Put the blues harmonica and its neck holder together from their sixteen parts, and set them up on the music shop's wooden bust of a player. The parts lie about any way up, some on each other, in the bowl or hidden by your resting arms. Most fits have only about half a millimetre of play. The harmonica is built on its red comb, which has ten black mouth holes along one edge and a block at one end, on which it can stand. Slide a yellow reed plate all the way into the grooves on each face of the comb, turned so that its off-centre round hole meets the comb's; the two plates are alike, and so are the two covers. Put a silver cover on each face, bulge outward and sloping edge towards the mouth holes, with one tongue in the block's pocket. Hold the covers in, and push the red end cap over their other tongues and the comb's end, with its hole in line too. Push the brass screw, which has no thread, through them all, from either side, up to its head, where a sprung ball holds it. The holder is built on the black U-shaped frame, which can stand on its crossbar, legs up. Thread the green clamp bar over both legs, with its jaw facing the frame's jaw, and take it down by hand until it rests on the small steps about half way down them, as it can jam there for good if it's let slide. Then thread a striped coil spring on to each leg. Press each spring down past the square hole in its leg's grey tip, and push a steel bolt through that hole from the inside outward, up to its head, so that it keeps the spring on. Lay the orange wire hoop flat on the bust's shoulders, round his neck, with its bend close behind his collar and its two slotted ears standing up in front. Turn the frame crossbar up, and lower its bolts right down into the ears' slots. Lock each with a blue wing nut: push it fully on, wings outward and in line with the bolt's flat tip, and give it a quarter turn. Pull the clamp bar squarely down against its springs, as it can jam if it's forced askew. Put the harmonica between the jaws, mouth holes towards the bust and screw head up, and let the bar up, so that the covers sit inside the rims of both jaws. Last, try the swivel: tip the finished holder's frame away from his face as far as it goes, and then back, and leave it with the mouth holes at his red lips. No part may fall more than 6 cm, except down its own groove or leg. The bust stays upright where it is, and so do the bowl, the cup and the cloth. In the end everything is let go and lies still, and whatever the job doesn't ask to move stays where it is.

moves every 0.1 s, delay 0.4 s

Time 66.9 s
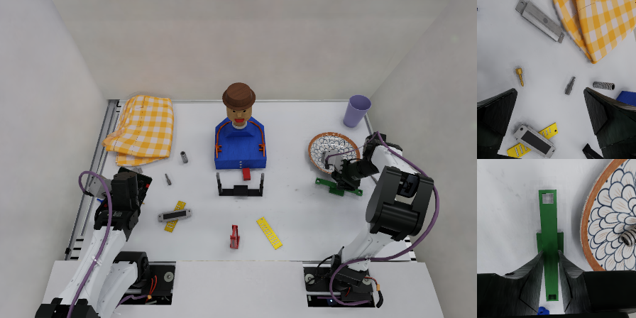C558 R584723362452587515532501595019 L410707352458559569546448572096

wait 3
R500495500 L509497508493512504460
R500490500 L517493517485523509460
R500486500 L528489529479538514464
R500482500 L535486537475549516490
R500478501 L539490539475557517494
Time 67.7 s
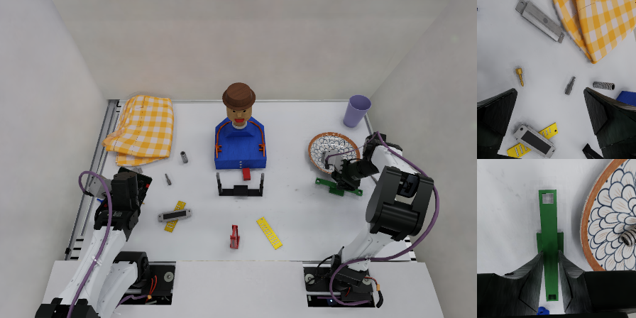C558 R584723362452587515532501595019 L410707352459559569546448572091

R502474504 L540492538476561518500
R501471509504500499490 L542498539479565517500
R500471511504500498490 L543503539481567516500
R497473512504499498490 L543509541485569514500
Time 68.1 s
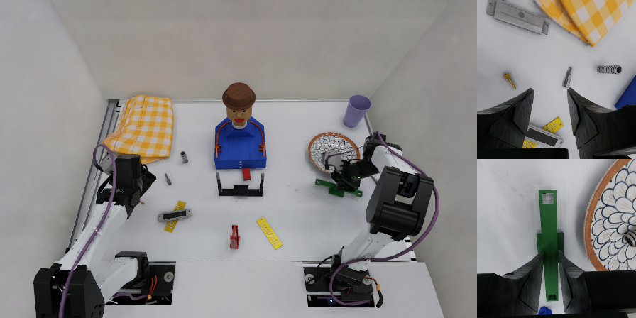C558 R584723361451586513532504595019 L416705361472569567572469562049

R495475512503499498490 L544512542488570512500
R494477512503499498490 L544515540492567508500
R494478513503499498490 L543516537494563506500
R494479513503499498490 L532510521497545502500
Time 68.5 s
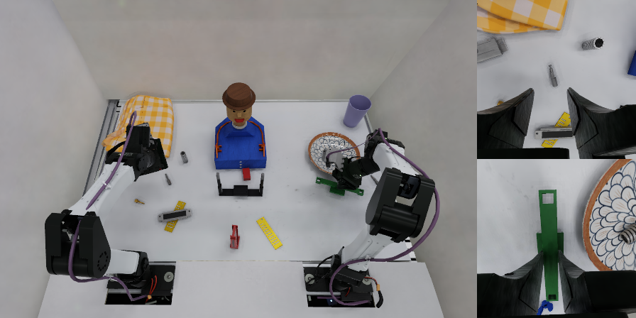C558 R583719361451586513532504595019 L426705375496580560598492517049

R494480514504499498490 L521503507499529500500
R494481514503499498490 L513497496499516499500
R493482513503499498490 L510494496500510498500
R492483514503499498490 L509494497500507497500
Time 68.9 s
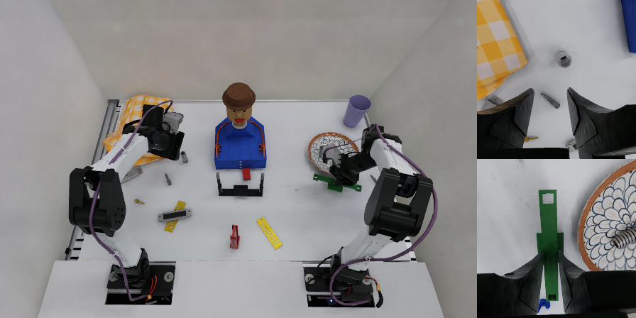C558 R581716363452587512530504595019 L437711390519586547592501460049

R492484514503499498490 L509493498500505497500
R491485514503499498490 L508493499500504497500
R491485515503499498490 L506494500501502498500
R490486515503499498490 L504495500
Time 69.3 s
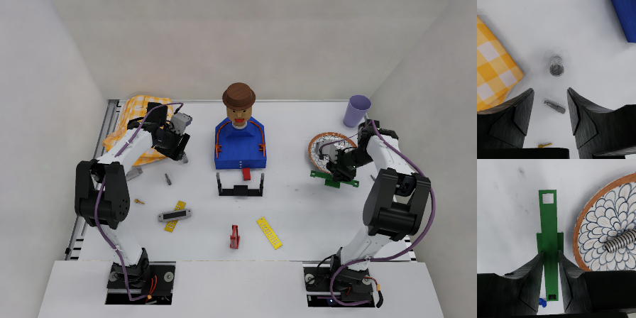C558 R578713365452587512528502596019 L439713390525587542584502446049

R489487515503498498490 L501498499
R487487516503498498490 L500498500
R486488516503498498490 L499498500
R481487518503498498490 L499498500
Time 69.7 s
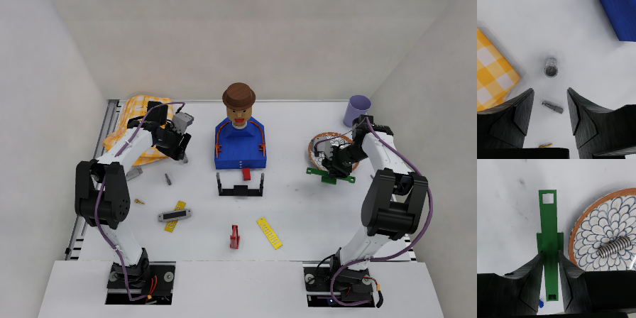C558 R574711368453588512525501597019 L441712390529587541582500443049

R477486519503498498490 L499498500
R467482521504496498490 L499498500
R459480523505496499490 L499498500
R445476522506494499490
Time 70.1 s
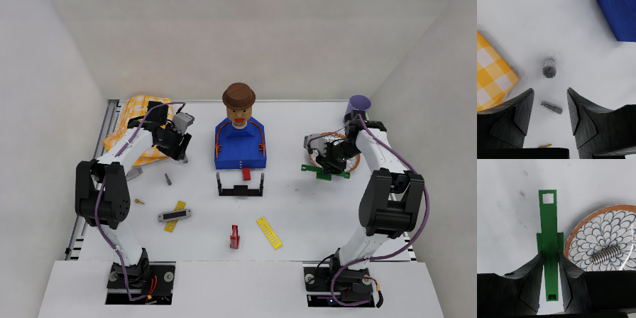C558 R569709370454588511522499598019 L441712390529587540582499442049

R434474521507494500490
R425472517508493501490
R421470513508494502490 L499502499
R420470507508495503490 L499502499
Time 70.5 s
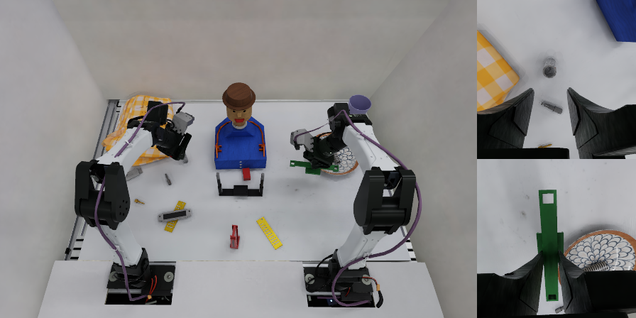C558 R557705374454588510515497599019 L441711390529586541582500442049

R420469504508496504490 L499502499
R422469494506498505490 L499502499
R423469487505499505490 L499502499
R434471473499503504490 L499502499
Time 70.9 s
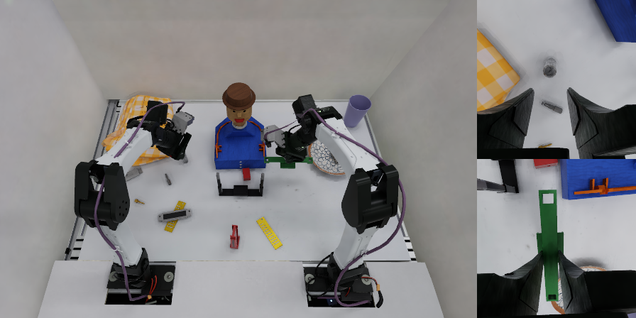C558 R533699375453588507503493600020 L441711390529586541582500442049

R444474463494506502490 L499502499
R464487467492508500490 L499502499
R479499476492509499490 L499502500
R492504491495508499490
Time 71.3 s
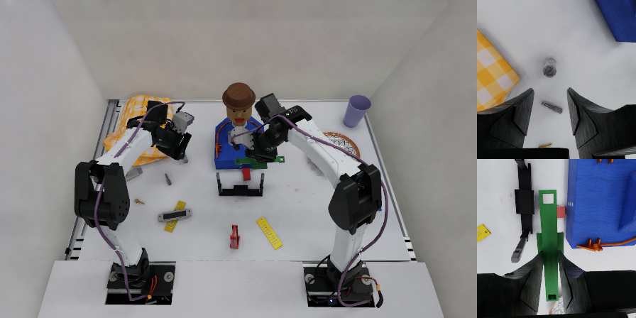C558 R508692369450586505495491599020 L441711390529586541582500442049

R497503501498506500490
R499502505500504500490
R498500506
R497499506
